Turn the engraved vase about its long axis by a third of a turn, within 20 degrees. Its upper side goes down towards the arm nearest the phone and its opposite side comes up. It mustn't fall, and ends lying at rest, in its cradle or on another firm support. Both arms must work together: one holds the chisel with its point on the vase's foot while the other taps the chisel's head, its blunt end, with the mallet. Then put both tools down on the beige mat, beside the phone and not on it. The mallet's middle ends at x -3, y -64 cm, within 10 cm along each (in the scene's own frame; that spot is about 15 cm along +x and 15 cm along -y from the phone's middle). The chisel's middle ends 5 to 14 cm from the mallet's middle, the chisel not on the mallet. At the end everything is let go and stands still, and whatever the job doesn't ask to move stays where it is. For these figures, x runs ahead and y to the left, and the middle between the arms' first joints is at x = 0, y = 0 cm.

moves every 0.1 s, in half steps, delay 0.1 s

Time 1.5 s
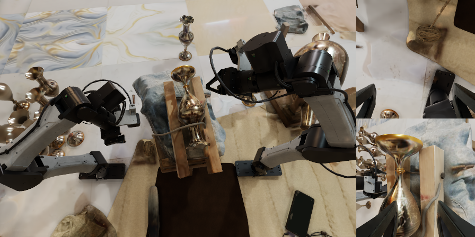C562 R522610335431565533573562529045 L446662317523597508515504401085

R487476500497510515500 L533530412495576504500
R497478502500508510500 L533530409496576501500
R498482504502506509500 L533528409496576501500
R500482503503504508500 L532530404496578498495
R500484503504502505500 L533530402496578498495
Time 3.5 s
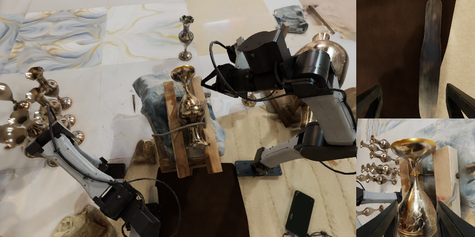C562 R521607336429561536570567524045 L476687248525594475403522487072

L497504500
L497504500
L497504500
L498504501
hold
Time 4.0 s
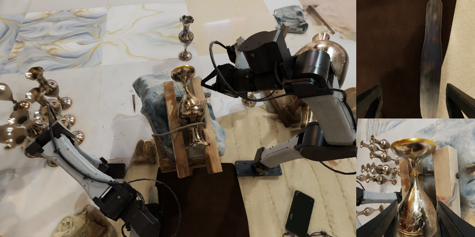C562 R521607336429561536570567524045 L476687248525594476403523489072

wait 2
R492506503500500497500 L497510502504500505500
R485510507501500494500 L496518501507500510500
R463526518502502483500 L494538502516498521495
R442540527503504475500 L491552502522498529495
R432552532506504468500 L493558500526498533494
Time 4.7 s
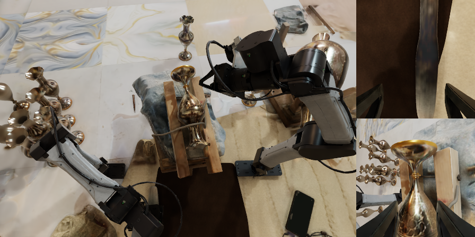C562 R516609337431562537572565525045 L476694248516597483401514490067

R437562533505506464500 L490560503527496535500
R459554529506506465500 L490554503522496529500
R474544525507504467500 L488550507517496522500
R489540519507504470500 L489540506510496513500
R495538514505504471500 L494536502505496506500
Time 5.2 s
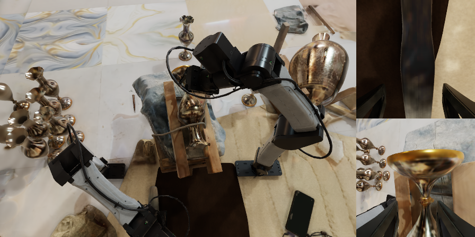C562 R504617343443572540582551524045 L475706248499600497400498491064

R502536509504502472500 L496536501
R502530506502502476500 L494542502
R507524502501500482500 L494536502
R510520500501500484500 L496526501
R510518497500500487500 L498514501
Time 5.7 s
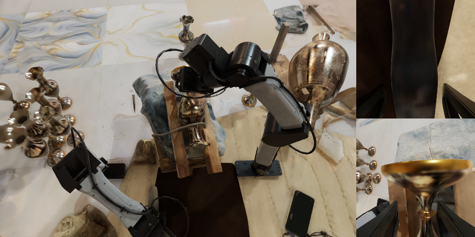C562 R502620345449575542586545524044 L475713248498600497400498491064

R508518497500500487500 L498508501
R506516498501500489500 L497506502
R506516498500500490500 L494506505
R504514499500500490500 L492506506
R503514500500500493500 L492506506
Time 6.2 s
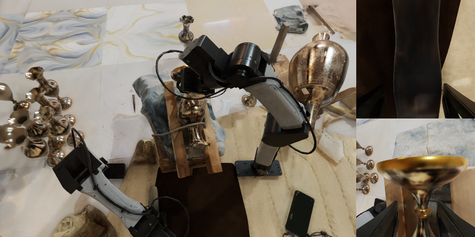C562 R503621345452576542587542524044 L476713247499600496400499491064

R500510500 L494504505
L495504504
L495502504
L495500504
L495500504
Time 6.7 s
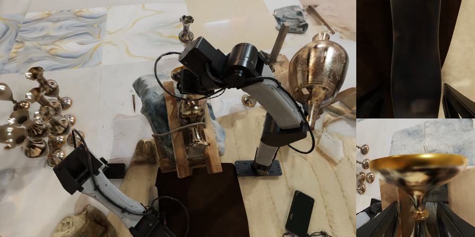C562 R503622345453578542588540524044 L475714248498600497401498489064

L497498502
hold
R502496499
R502496499
R500494500
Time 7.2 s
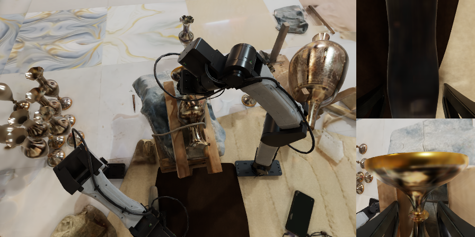C562 R503623345454579542589539524044 L474714248497600498401497489064

R500490500
R500490500
R500490500
R502490499
R502490499
R503488498500500503487 L502498499499500498483
R505488496501500502487 L502498499499500498483
R505496496500498500461 L502498499499500498460
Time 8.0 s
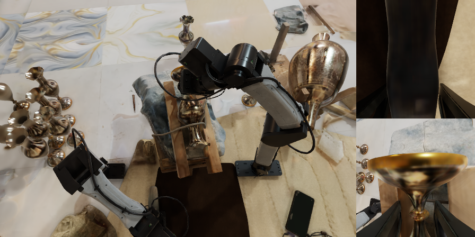C562 R503620345451576543587542524032 L474714248497600498401497489048

R505512496498500494468 L502498499499500498460
R500516497496498495486 L502498499499500498460
R500514497496500495486 L502498499499500498460
R502512496496500495486 L502484499499500498460
R502512496 L502472499
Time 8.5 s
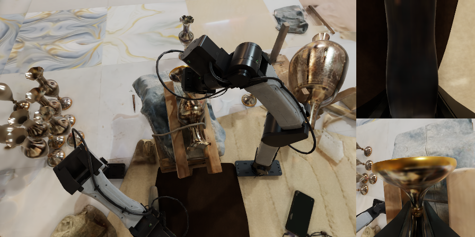C562 R504620345451576543587542524015 L474714248497600498401497489043

R502506496498498497490 L503438498
R502502496499498498490 L503406498
R502500496497498502490 L508372494
R502496496498498507490 L506356495
R501494494495496514490 L497380502
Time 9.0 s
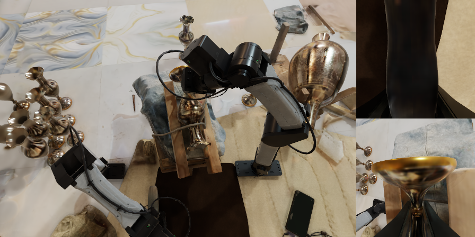C562 R504620345451576544587542525015 L476700247499600496401498489043

R498492494493494523490 L487412510
R494492495490494530490 L483450513505500506490
R489488496490492536490 L486470511
R488488497490492540490 L494476505
R486486498490492543490 L500478500
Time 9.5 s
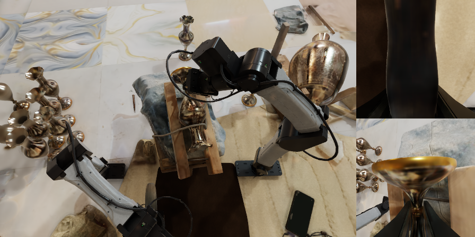C562 R505620344440569539580555525015 L474691248496600499401496489043

R485486497490492543490 L505480496
R483484498492492542490 L505482496
R482482499493492543490 L503488498
R482480499493492546490 L500492500
R480482500493492546490 L500494500
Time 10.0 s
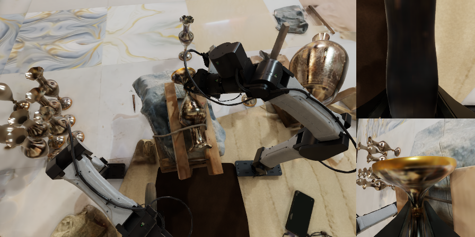C562 R506620344425556535565572524015 L475690248496600498401496489043

R480482500493494546490 L502494499
R480482500494494545490 L502496499
R479482499494494545490 L502500499
R480484500494494538490
R480484500494496532490
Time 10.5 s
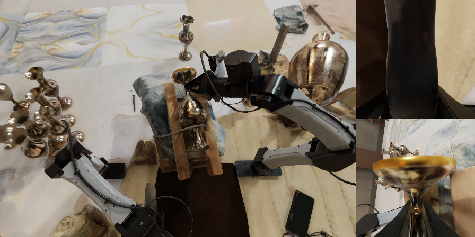C562 R507620344414538534547585523015 L475689248497600498401497489043

R480484500494496522490
R481484502496496518490
R481484502498496514490
R481482502498496514490
R481482502498496514490
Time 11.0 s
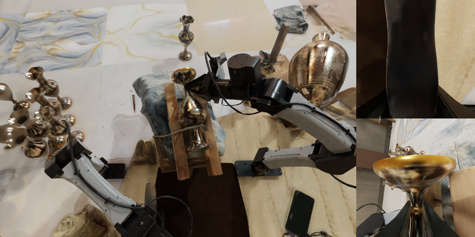C562 R507621344413535534544587522015 L475689248497600498401497489043

R485482504499498511490
R485480504499498511490
R487480503500498510490
R490480503502500509490
R495480504503500508490
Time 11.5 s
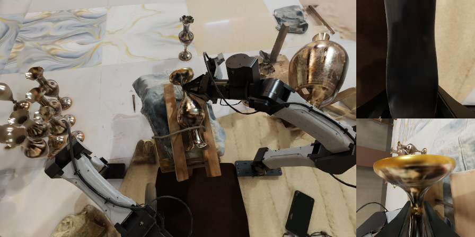C562 R505621343411534531541589521015 L475689248497600498401497489043

R498482504503502508490
R501486504504502505490
R502490503
R506496501
R506500501
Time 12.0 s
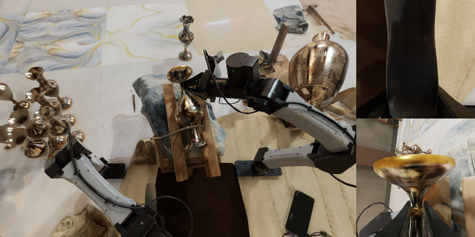C562 R504619344410530531538590522015 L475689248497600497401497489043

R506500501
R506500501
R506500501
R504500499
R504500499
R504500499
R504500499
R504500499
R504500499 L502484509496496498490
R504500499 L502468519492494496490
R503498498 L497428545481486489490
R503496498 L495396572473478485490
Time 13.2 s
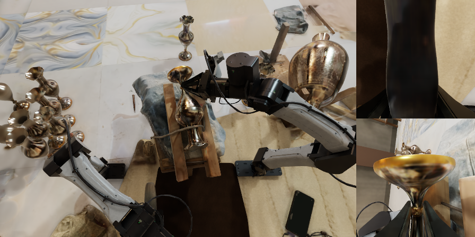C562 R505619344410531531539590521015 L475685249500600493401499487043

R502496499 L488374595472474476490
R500494497 L480368601474476470490
R500494497 L484376601487482460490
R499494498 L495384602497486454490
R499494498 L514386607510486447490
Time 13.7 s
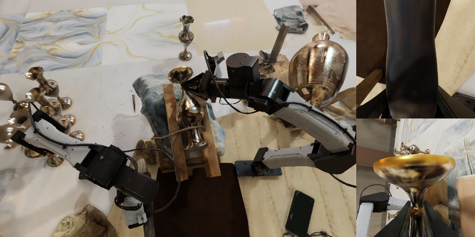C562 R505620344411532532539590521015 L471662269523595480406516470043

R499494498 L533378616516482439490
R499494498 L543372621522478437490
R499494498 L546370626524474436490
R500494500 L551372632522472440490
R500494500 L555374637519472440490
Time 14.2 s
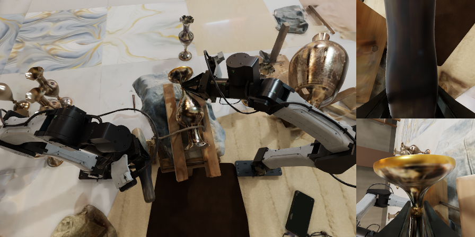C562 R505619344411532532539590521015 L471640294557582496425550456043

R500494500 L559370639518474438490
R499494498 L560366633518482435490
L558360632520492434490
L555354634524498433490
L549352636532508433490
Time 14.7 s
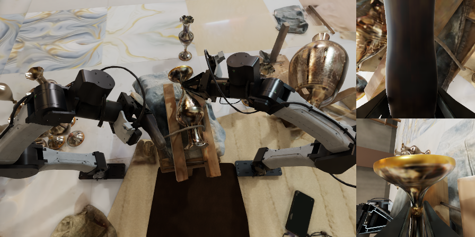C562 R505619344411531532539590522015 L473624324576563518455570445043

L544350635538516435490
L531348635549524439490
L522342634560532441490
L518346628571540448490
L513354621579544455490
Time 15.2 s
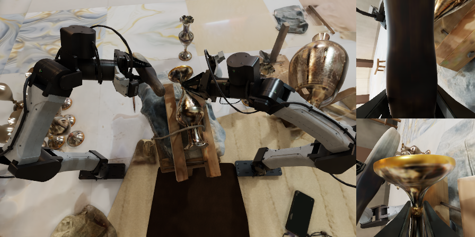C562 R505619344411531532539590522015 L474607354590536526478588457043

L514378587574542466490
L512402559566536472490
L512426519551528481490
L508436501539520485490
L506446498530514490490
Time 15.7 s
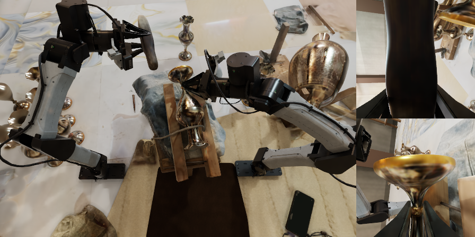C562 R505619344411531532539590522015 L475596367597518518485598483043

L505456504524508492490
L505464509520506493490
L503472513517504492490
L503478513515502493490
L500482510512500496490
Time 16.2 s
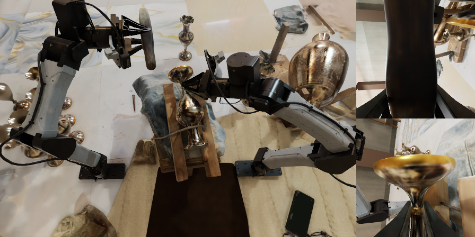C562 R505619344411531532539590522015 L476592367598513516488599491043

L501488504508500497490
L500494503
hold
hold
hold
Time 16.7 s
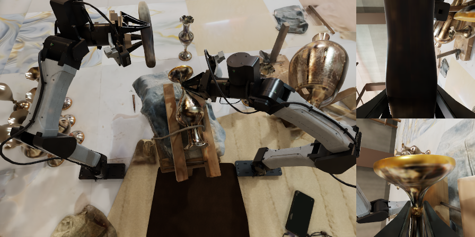C562 R505619344411531532539590522015 L476590368598511515489599496043

L500504500
L498504501
hold
L500504500
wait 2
L500504500
R501500502
R503498500
R503496500
R504492499501500502490
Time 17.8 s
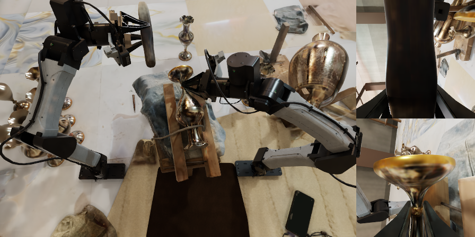C562 R505618344410531532538590522015 L476590368598511516489599495043

R506492498
R508496497
R507496492501500502490
R509500488501498502490
R508502484
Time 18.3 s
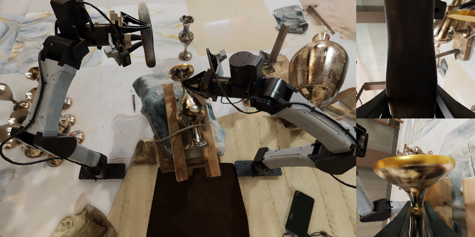C562 R506616344410528533537590523015 L476591368598512516489599494043

R506510485499496498490
R502520486
R497528487496496495490
R496534488495496494490
R495540491494496492490
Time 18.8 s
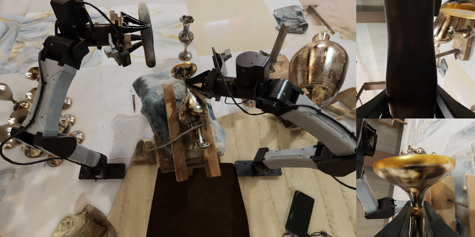C562 R508614342409526533535590525015 L476591368598512516489599494043

R495540494494496492490
R495542494494498492490
R495540494494498492490
R495536494494498492490
R494532495495498494490
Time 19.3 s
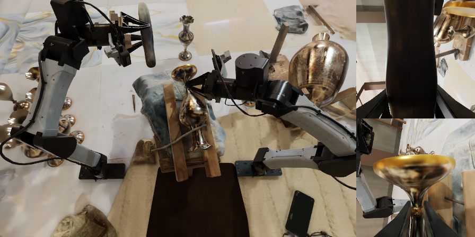C562 R508615342409527533536590525015 L476591368598512516489599494043

R494532495495498494490
R494532495495498494490
R495530496495498494490
R499520498495498496490
R500510500
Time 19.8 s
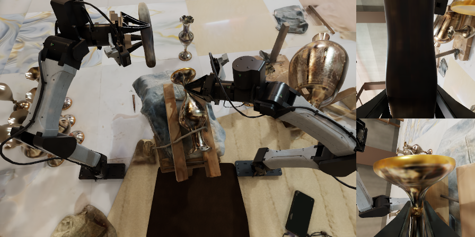C562 R507619341410529531537590524015 L476591368598512516489599494043

R500504500
hold
hold
hold
hold
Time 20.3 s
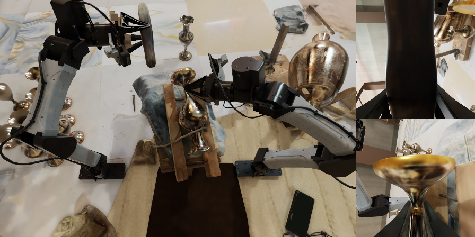C562 R507619341409530530537590524015 L476591368598512516489599494043

hold
hold
hold
hold
hold
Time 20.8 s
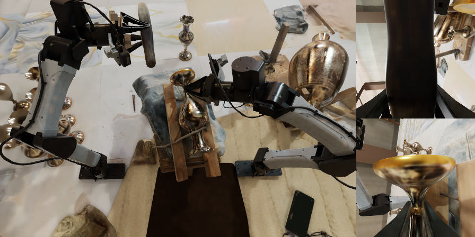C562 R507619341409529530537590523015 L476591368598512516489599494043

hold
R500504500
R500504500
R500506500
R500506500
R500506500500500497515
R500506500500500497515
R500506500500500497513
R503512500
R510508497504502495500
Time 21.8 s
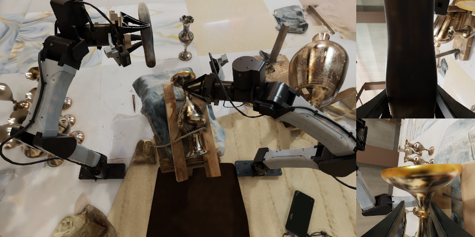C562 R507618340409528529535591522028 L476591368598512516489599494043

R516504495504502495500
R523500490505504486508
R523500487503504475508
R519506488503506452509
R513522487503506435506
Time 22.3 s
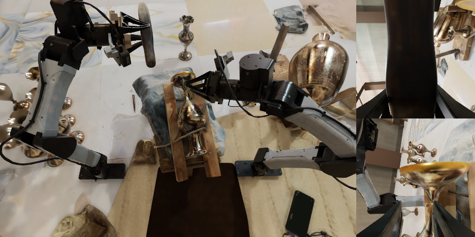C562 R509609338409527531535590525038 L476591368598512516489599494043

R509550495502510418505
R513576500502514408500
R518586507505516405500
R523586507507516404500
R535584509507514417500
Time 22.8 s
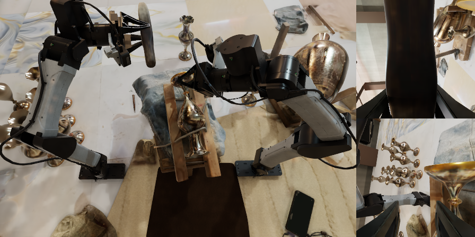C562 R503606336423553536563573526042 L476591368598512516489599494043

R539580508505510428500
R549578505503508442500
R542560503503504458500
R533552500503502465500
R526546500502502470500
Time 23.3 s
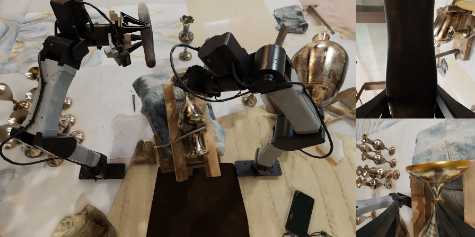C562 R504610337436566539577559524042 L476591368598512516489599494043

R521542501502500473500
R517538502500500477500
R511530501499500483500
R506522501500500487500
R500514500500500493500
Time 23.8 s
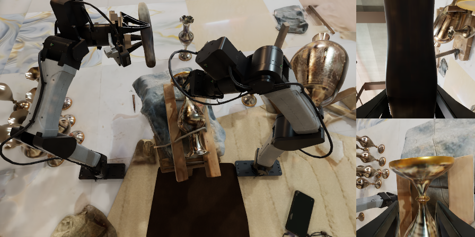C562 R507615337444572540583550525042 L476591368598512516489599494043

R497506500
hold
hold
hold
hold
R499496498
R499496498
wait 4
R498500501
R496504501500502500500
R493512500500502497500
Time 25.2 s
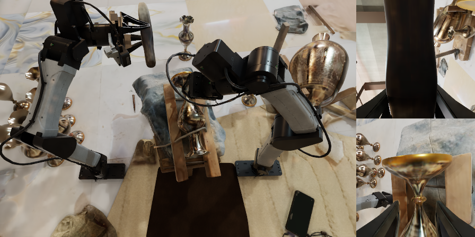C562 R507616337446574540584548525042 L476591368598512516489599494043

R490520503501502494500
R486528505501504492500
R486530508503504490500
R486526511504504492491
R485522514502504493491
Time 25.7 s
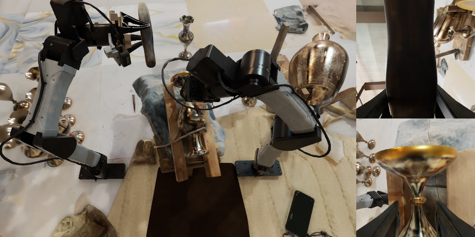C562 R505620337449576540586544526039 L476591368598512516489599494043

R488514514502504496461
R491510512502504496466
R495504509502504499484
R495504509502504499484
R495504509502504499484
R495504509
R493502510503504500490
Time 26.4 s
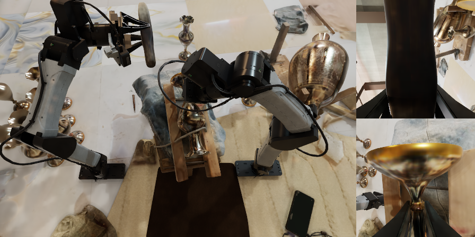C562 R504622337451577540587542525017 L476591368598512516489599494043

R494498512
R494494515504504505490
R492490516504504505490
R491486515503504510490
R488482514502502516490
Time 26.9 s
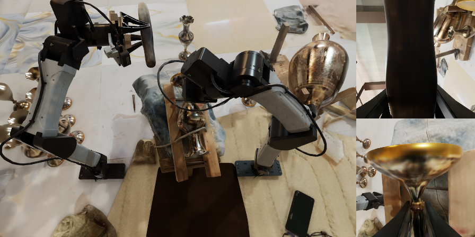C562 R504622337452578541588541525017 L476591368598512516489599494043

R487480513500500526490
R484480512497498535490
R483478511495496542490
R482478509493494546490
R480478507493494546490
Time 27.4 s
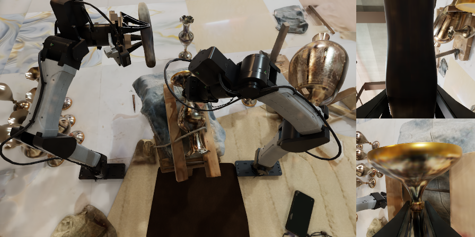C562 R505621338441571539581553526017 L476591368598512516489599494043

R481478505491494547490
R483478501493494546490
R484476499492494549490
R487472493492492549490
R487470490493488550490
